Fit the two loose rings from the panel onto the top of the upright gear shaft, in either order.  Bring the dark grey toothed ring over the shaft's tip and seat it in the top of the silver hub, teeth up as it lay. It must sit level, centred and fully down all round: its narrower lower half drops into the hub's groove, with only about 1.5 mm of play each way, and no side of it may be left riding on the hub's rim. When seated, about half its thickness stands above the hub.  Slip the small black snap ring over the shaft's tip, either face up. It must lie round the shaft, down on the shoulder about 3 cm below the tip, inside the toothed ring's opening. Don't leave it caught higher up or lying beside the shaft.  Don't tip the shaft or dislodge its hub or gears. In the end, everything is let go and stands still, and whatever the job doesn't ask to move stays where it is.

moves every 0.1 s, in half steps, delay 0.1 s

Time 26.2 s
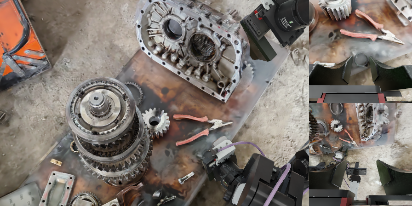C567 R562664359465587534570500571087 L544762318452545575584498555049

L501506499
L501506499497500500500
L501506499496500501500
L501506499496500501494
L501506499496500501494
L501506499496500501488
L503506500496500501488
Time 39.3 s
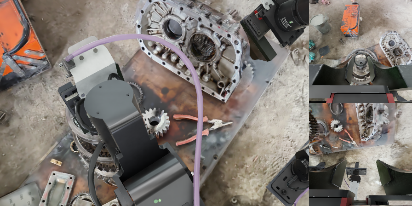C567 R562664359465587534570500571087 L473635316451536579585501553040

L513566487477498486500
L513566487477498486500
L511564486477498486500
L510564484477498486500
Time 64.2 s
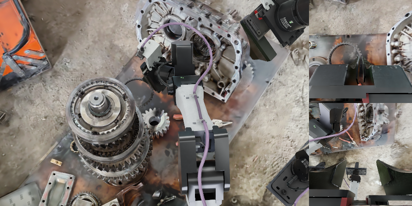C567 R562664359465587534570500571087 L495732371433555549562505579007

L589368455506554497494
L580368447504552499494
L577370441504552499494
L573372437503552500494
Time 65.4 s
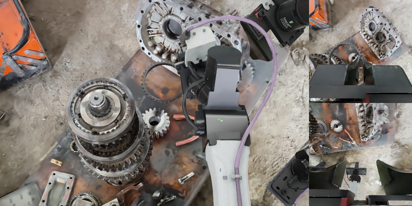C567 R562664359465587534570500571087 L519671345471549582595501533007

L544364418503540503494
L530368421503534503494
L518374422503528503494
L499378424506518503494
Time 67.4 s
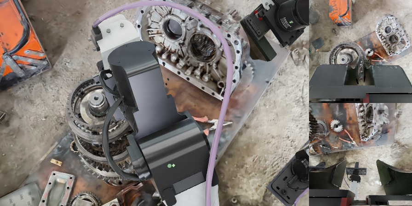C567 R562664359465587534570500571087 L485639320461556573589501546007

L513500498507510499494
L513488498508510500494
L513486498508510500494
L513486498508510500494
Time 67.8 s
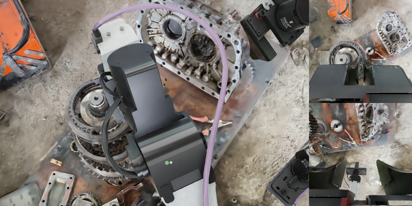C567 R562664359465587534570500571087 L485642320462558572589501546007

L513486498508510500494
L513486498508510500494
L513486498508510500494
L510486498508510500494
L506488500506508500494
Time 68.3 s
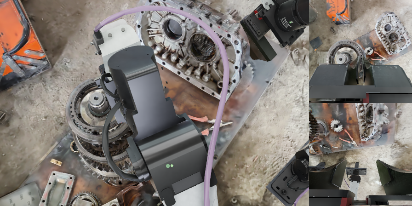C567 R562664359465587534570500571087 L486641319464557574590500544007

L503494503
hold
hold
hold
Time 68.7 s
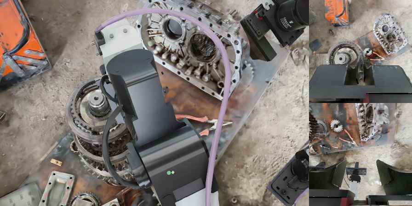C567 R562664359465587534570500571087 L487640319466555576591499541007

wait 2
L496502499
L494502497
L493502496
L494504494
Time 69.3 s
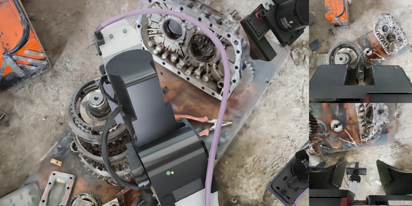C567 R562664359465587534570500571087 L487640319466555576591499541007

L496504496
L500504497
L500504497
L500504497
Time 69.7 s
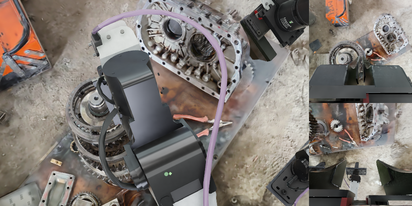C567 R562664359465587534570500571087 L486640319466555576591499541007

L500504497
hold
hold
L503498497
L501496496
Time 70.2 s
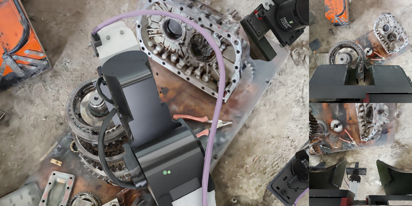C567 R562664359465587534570500571087 L486641319466556576591499541007

L501496499
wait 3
L501500501
L503502503
L501504501
L501506501
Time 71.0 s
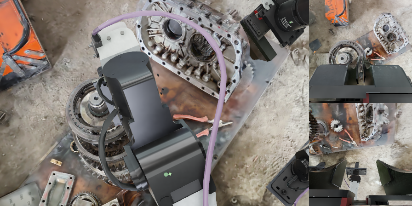C567 R562664359465587534570500571087 L486640319466555576591499541007

L503508500
L503506500
L503506503
L503506503
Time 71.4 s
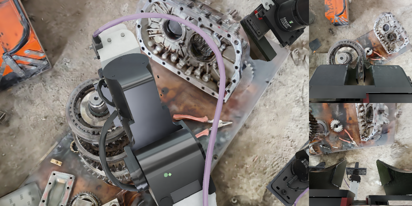C567 R562664359465587534570500571087 L486641318466556576591499541007

L503508503
L503508503
L503506503
L503506503
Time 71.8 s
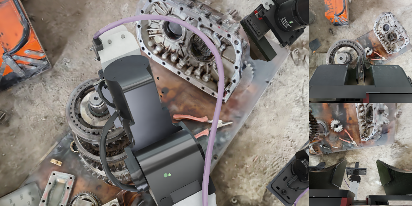C567 R562664359465587534570500571087 L486642319466556576591499541007

L501506501
L501504501
L503504503
L501504501
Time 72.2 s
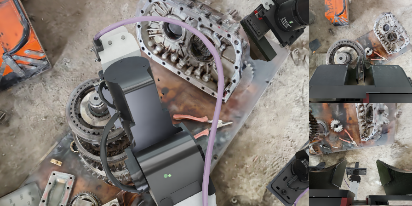C567 R562664359465587534570500571087 L486643319466555576591499541007

L501504501
L501504501
L503504500
hold
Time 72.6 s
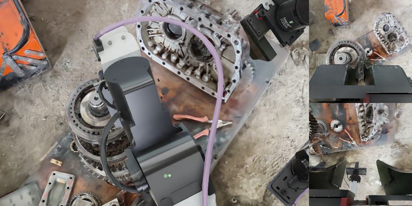C567 R562664359465587534570500571087 L486643319466555576591499541007

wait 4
L500504500
L501506499
L501508499
L500510500
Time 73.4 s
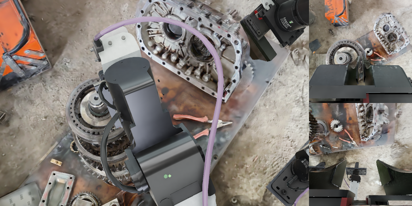C567 R562664359465587534570500571087 L486643319466555577591499541007

L500510500
L500510500
L500510500
L501510501
